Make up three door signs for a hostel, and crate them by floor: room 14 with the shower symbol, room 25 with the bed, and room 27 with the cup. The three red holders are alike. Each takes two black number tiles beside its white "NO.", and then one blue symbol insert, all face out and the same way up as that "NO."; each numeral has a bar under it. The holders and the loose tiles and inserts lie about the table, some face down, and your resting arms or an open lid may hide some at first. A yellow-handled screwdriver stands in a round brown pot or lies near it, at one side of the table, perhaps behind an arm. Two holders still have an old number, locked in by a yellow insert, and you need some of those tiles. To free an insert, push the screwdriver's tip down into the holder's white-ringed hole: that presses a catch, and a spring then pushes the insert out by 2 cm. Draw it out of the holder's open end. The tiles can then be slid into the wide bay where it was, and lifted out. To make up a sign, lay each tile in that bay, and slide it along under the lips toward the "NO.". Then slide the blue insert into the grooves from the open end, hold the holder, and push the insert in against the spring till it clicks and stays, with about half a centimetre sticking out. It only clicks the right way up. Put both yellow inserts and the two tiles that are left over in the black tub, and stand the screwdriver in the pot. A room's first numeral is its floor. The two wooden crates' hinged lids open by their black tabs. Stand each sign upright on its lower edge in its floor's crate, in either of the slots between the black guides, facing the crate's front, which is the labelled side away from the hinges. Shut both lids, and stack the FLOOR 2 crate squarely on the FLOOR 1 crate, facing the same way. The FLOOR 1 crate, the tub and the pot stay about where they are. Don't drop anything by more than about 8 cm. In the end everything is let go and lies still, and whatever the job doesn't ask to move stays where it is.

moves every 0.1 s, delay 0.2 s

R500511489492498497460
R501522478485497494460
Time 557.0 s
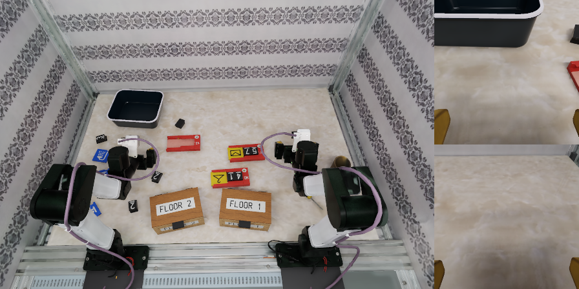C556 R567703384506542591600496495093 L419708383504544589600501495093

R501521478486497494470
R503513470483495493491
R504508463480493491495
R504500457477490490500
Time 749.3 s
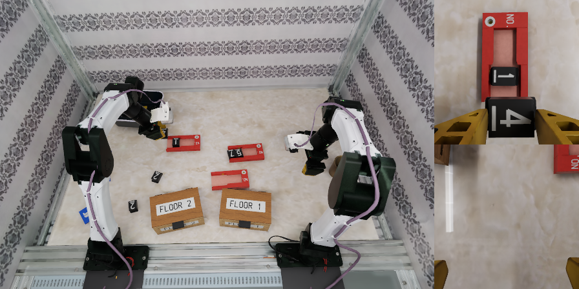C556 R566690357468595497493500600088 L444696393547588505504504400033

L499519516501502495500
L502512514502502495500
L506513509501503495500
L508513506500503495500
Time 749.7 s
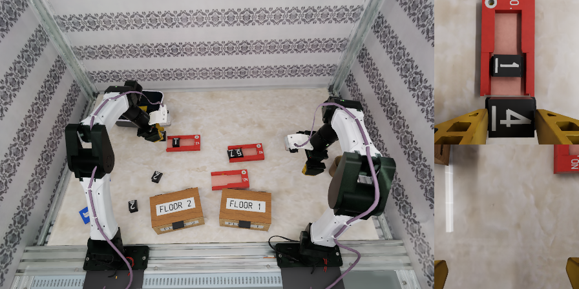C556 R566690357468595497493500600088 L442702394547588504505502400033

L508515504499503495500
L508518502498503495500
L508521500497502495500
L508523498496502495500
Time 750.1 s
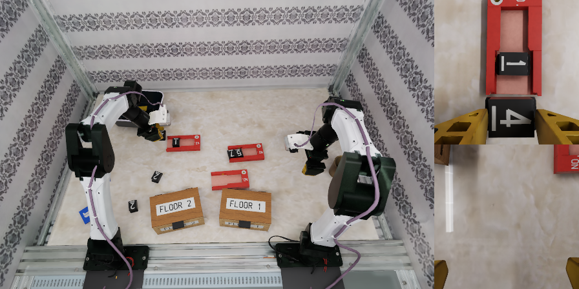C556 R566690357468595497493500600088 L441703396547588506505504400033

L508521497496502495500
L508517498496502495500
L508515499496502495500
L508514499496502495500
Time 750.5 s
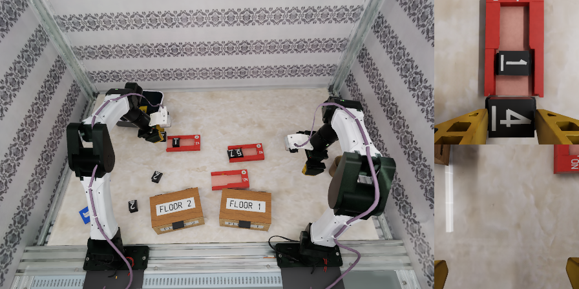C556 R566690357468595497493500600088 L441705396547588505505504400033

L508514499496502495500
L508512499497502495500
L507509499498502496500
L505504500500502497500
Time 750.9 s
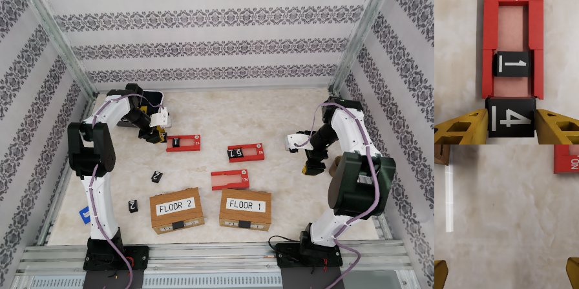C556 R566690357468595497493500600088 L442707396548588504504502400033

L503500500
hold
hold
hold
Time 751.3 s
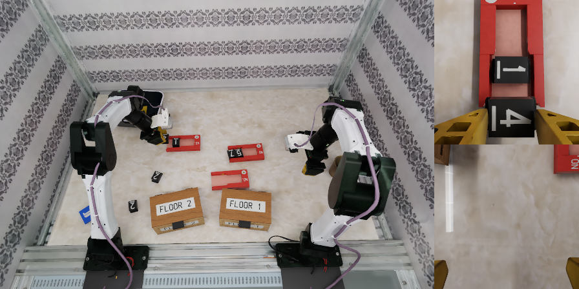C556 R566690357468595497493500600088 L443708396551586502503501400033

hold
L502505499
L504507499
L505510498499500500500
L503509498
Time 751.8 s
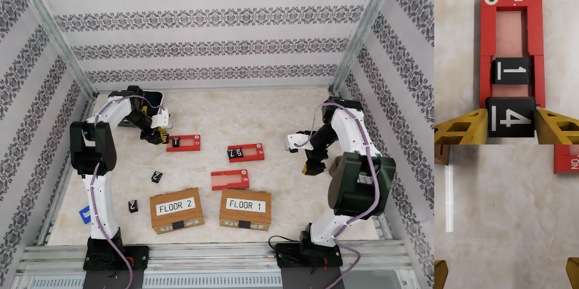C556 R566690357468595497493500600088 L443708396551586503503501400033

L504509498
L504509498
L505510498498500500500
L505508498
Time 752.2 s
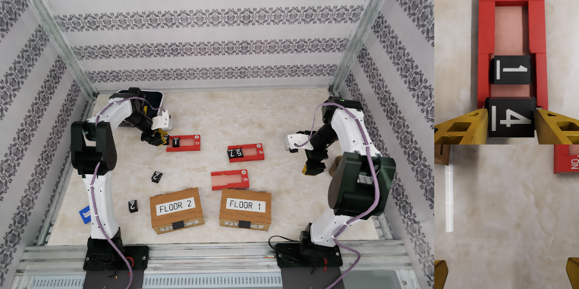C556 R566690357468595497493500600088 L443711396551586503503501400033

L505505499
L505502499
L505499499
L505499499
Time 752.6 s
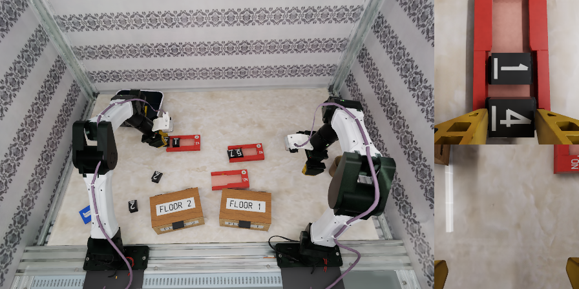C556 R566690357468595497493500600088 L443713395551586501503500400033

L505499499
L505499499
L503499500
hold
hold
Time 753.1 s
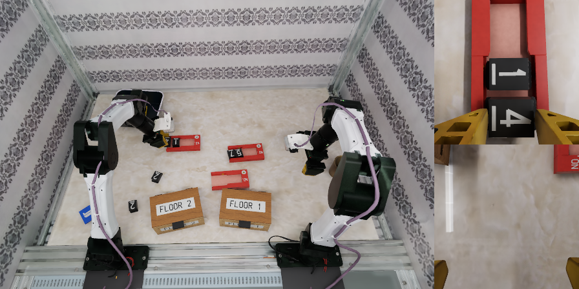C556 R566690357468595497493500600088 L445713395551586501501500400033

hold
hold
hold
L500502501
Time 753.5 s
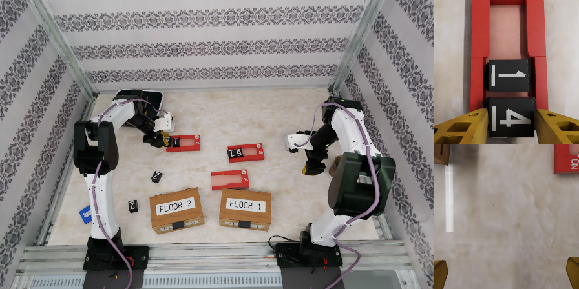C556 R566690357468595497493500600088 L445713395551586501502499400033

L501505501
L505506501
L508506500
L510506499
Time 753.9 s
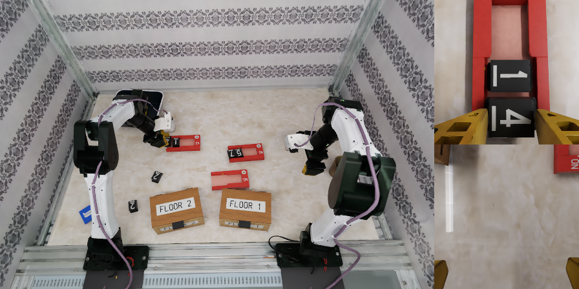C556 R566690357468595497493500600088 L445713396551586502503500400033

L510506498
L508507498
L507508498
L507508498
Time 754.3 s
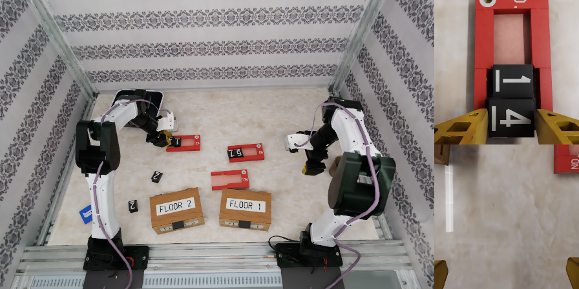C556 R566690357468595497493500600088 L448713396551586502502501400033

L505508498
L503508498
L501508497
L500508497
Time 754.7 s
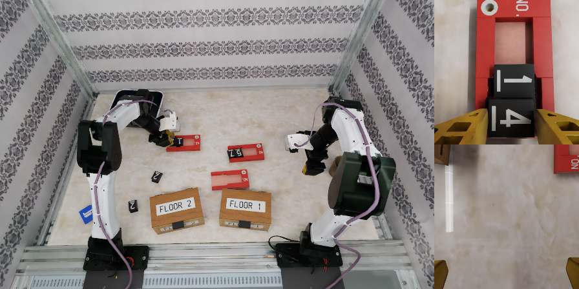C556 R566690357468595497493500600088 L450714396552586502502501400033

L500508497
L500508496
L500508496
L500508496
L500508496
L499508496
L499508496
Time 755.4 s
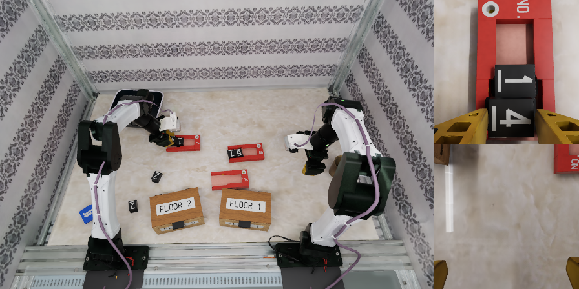C556 R566690357468595497493500600088 L450714397552585503503501400033

L499508496
L499508496
L499499496
L499489496
L492483496
L486477497498499502500
L484478498
L484480501
L482484502
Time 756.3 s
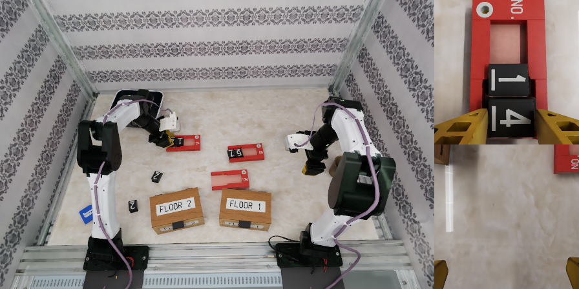C556 R566690357468595497493500600088 L450713395552585500503498400033

L481484503
L481485503503501501500
L485485503503502501500
L488484503503502501500
